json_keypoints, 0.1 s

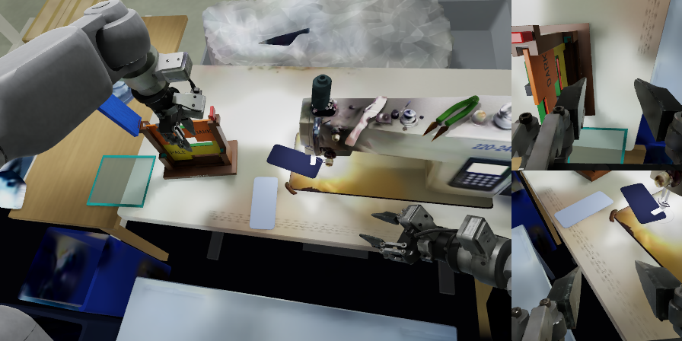R 378 -106 154, 40 68 -62, 86 -51 0, 51. L 540 283 241, -1 -6 -100, -100 -1 1, 43. Camera 154 -2 870, 44 18 -88, 8 -98 -16
{"right": {"points": [329.5, -187.8, 227.7, 347.4, -88.3, 153.9, 408.2, -124.5, 153.8]}, "left": {"points": [540.8, 290.6, 360.5, 508.4, 282.6, 241.0, 571.5, 283.0, 240.5]}}

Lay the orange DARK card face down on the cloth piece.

{"right": {"points": [330.1, -188.6, 228.0, 348.5, -89.5, 154.2, 408.2, -125.1, 154.0]}, "left": {"points": [559.5, 300.5, 365.3, 528.1, 293.9, 245.3, 592.1, 296.0, 245.5]}}
